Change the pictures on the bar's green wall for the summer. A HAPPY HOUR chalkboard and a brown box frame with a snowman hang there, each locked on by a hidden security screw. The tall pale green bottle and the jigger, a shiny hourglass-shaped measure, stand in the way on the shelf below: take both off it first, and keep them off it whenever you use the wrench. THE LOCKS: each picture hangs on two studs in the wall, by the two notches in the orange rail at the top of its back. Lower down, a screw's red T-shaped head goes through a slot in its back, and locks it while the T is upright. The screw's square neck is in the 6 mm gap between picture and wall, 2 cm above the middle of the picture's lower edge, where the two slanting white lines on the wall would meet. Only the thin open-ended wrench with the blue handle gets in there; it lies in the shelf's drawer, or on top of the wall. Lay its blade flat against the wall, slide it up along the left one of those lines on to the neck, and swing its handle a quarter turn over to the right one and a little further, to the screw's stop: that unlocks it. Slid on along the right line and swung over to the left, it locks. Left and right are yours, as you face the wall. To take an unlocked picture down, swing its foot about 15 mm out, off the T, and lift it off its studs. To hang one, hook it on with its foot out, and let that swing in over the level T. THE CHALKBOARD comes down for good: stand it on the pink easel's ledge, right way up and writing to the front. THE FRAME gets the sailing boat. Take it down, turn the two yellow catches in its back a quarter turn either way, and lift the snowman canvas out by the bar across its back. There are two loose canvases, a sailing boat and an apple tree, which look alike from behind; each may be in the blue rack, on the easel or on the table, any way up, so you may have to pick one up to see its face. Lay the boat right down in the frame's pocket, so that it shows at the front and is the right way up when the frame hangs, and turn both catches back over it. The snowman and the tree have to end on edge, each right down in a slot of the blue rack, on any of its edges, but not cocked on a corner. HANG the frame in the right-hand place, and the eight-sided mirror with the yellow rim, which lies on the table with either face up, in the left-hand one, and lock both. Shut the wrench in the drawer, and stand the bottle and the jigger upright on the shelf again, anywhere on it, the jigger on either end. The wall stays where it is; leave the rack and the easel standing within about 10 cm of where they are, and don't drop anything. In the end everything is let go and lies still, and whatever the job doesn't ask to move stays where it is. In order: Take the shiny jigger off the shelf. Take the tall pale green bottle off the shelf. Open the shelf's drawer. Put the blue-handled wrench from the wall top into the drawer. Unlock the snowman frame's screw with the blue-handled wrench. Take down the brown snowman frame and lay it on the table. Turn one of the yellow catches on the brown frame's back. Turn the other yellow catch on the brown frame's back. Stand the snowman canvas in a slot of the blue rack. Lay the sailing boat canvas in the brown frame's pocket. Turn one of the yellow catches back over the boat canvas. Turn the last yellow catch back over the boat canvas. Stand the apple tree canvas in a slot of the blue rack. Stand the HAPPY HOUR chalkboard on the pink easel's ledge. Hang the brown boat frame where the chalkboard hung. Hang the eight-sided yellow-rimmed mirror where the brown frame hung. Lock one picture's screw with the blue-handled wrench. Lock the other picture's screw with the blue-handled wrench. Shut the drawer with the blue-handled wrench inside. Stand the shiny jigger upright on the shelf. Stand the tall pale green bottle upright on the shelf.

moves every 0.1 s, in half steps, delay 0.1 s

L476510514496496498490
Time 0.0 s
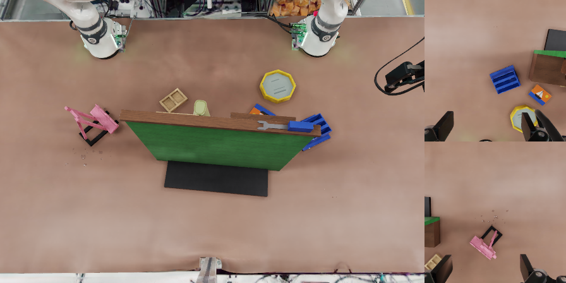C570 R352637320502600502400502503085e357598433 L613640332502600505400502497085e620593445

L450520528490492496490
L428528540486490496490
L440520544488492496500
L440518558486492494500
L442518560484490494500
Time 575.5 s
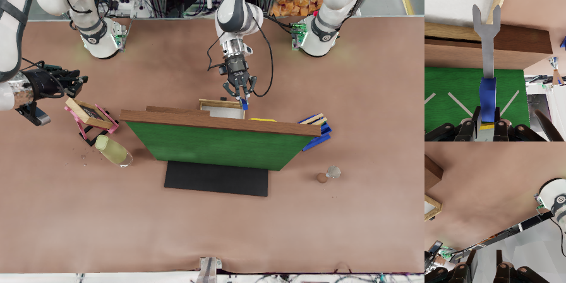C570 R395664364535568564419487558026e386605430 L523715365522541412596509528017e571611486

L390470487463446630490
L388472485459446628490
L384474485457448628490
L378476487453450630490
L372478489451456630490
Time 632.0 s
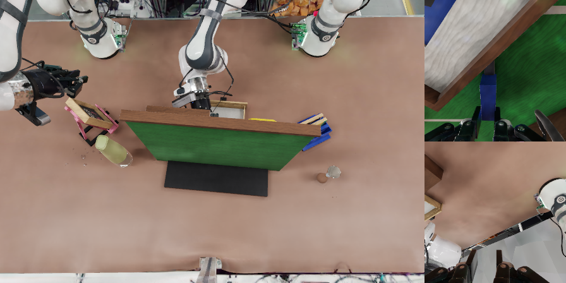C570 R395664364535568564419487558026e386605430 L491720328522529407431572506017e544645469

L496496494
L494496496
L494498498
L494498500
L494498500
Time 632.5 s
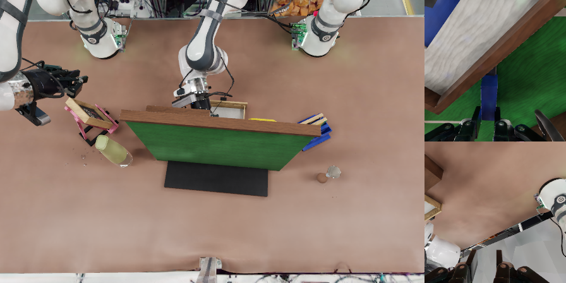C570 R395664364535568564419487558026e386605430 L491720327522530407430571506018e544645468

L496498500
L498502500
L500504500
L504508500
L506510500
L510512500
L512516500
L516518500
L518522500
L522524500
L524526500
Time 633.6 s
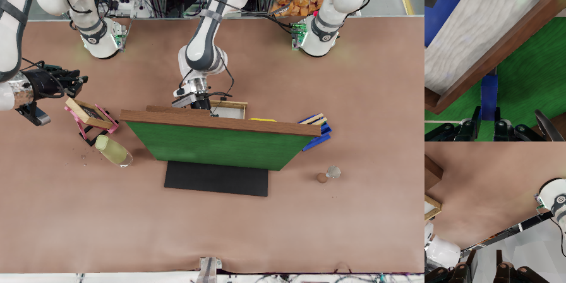C570 R395664364535568564419487558026e386605430 L491720327522530407430571506018e544645468

L530530500
L534536500
L538538500
L538540500
L536540500
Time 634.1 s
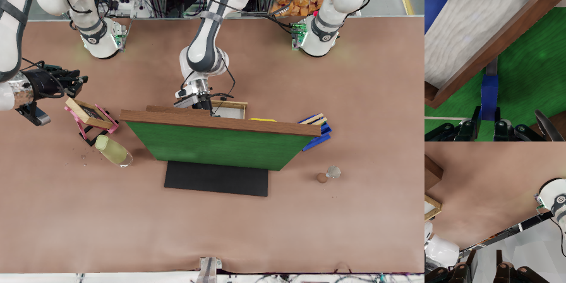C570 R395664364535568564419487558026e386605430 L493722327523530407429570505018e544645468

L530540500500506494490
L524540502500508494490
L520540504498510494490
L518538504498510492490
L518536504498510492490
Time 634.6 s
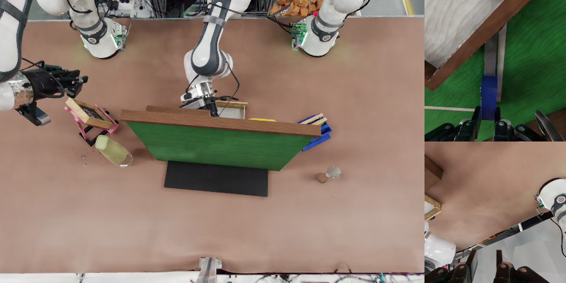C570 R395664364535568564419487558026e386605430 L498726326525531408428569504018e544646467

L514532506498510492490
L514532506498510492490
L514532506498510492490
L512530508498510490490
L510526508498510490490
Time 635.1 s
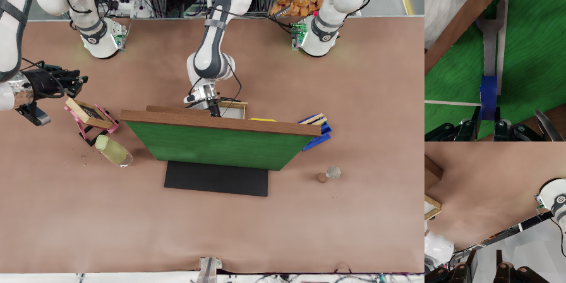C570 R395664364535568564419487558026e386605430 L501728325525531408427569503018e544647468

L506522508498510490490
L502520508498510492490
L502518508498510492490
L502518508498510492490
L504516510498508492490
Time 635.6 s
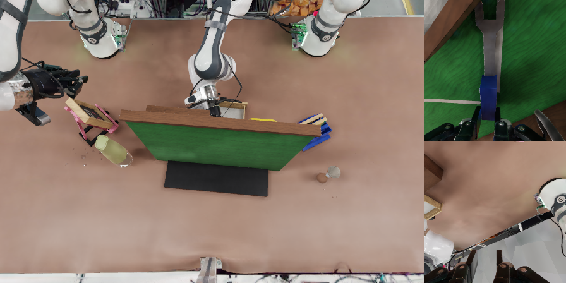C570 R395664364535568564419487558026e386605430 L501730325524531408428569504018e543648468

L502510510498506494490
L500502508
L498498504
L500496502
hold
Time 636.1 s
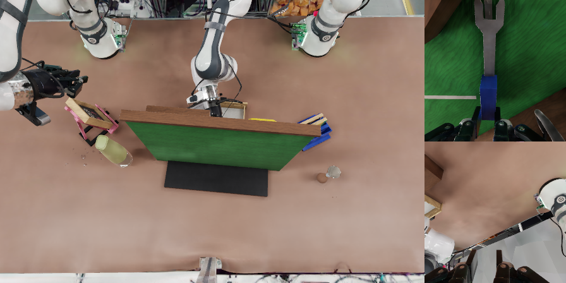C570 R395664364535568564419487558026e386605430 L501731327522528407431572506018e543650470

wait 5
L504506514504496502490
L508508526508494504490
L514512544510490504490
L518514562512488504490
L522512578512490504490
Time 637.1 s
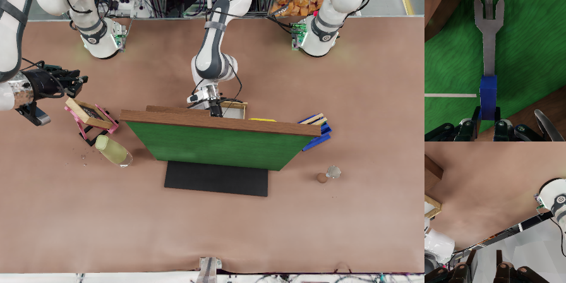C570 R395664364535568564419487558026e386605430 L502732329522530407430571506018e543649472

L527510588510490504490
L531506590522496496490
L535504588532502488490
L538502582550510480490
L536498578564516474490
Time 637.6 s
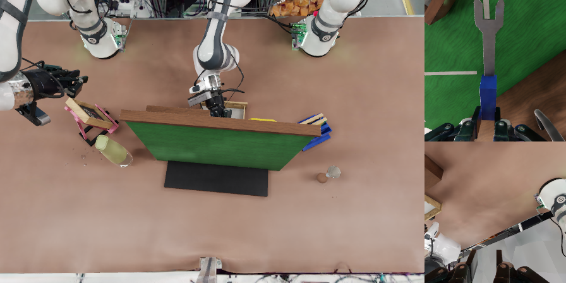C570 R395664364535568564419487558026e386605430 L505734340523535409433573512018e546642476

L536494572576522470490
L532490570582526468490
L528486568590530465490
L528482568594530465490
L528476568596532463490
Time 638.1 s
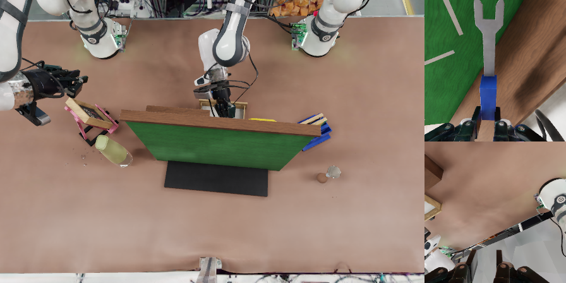C570 R395664364535568564419487558026e386605430 L511735351522564427456574552018e559621466

L526472570594534463490
L522472570592536463490
L514474566590536461490
L508480564588536461490
L504486560586536463490
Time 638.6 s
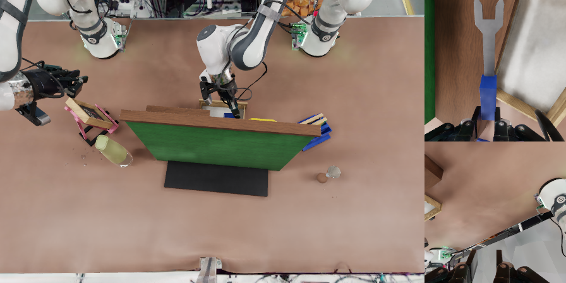C570 R395664364535568564419487558026e386605430 L520732362533588467487539591018e573609450

L494514548572528472490
L486542532556522480490
L478570518536512490490
L476584512524506494490
L474564508516502498490
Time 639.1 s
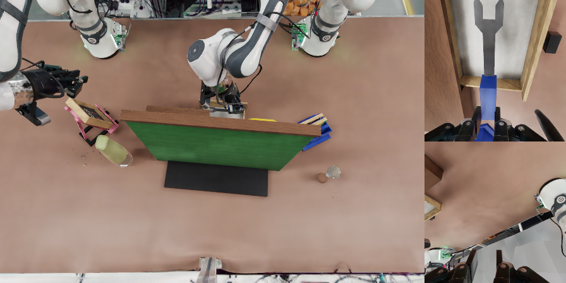C570 R395664364535568564419487558026e386605430 L524735369545589491506507600018e570613444

L472538506514502502490
L470514504512502506490
L470502504512500508490
L472498504512500508490
L474500506512500508490
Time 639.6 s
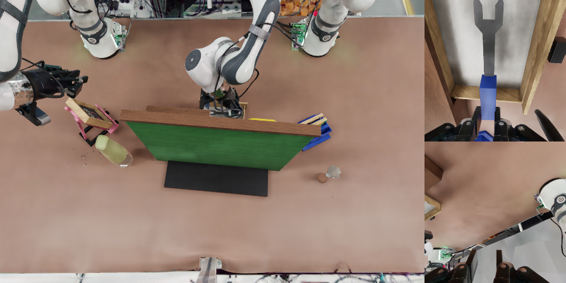C570 R395664364535568564419487558026e386605430 L523742370548588492507505600018e566618442

L480500504508500506490
L490502504506500502490
L496504504
L498504504
L500504502
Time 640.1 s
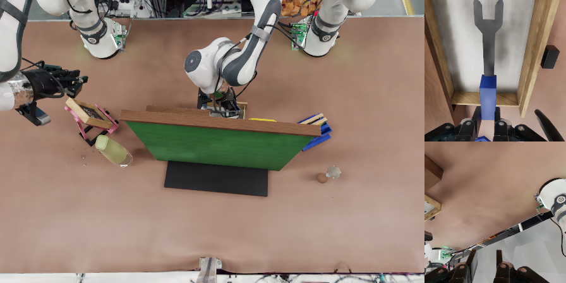C570 R395664364535568564419487558026e386605430 L520741370545589496507501600018e566618441

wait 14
L500506500
L500514500
L500522500
L500530500
L498538500
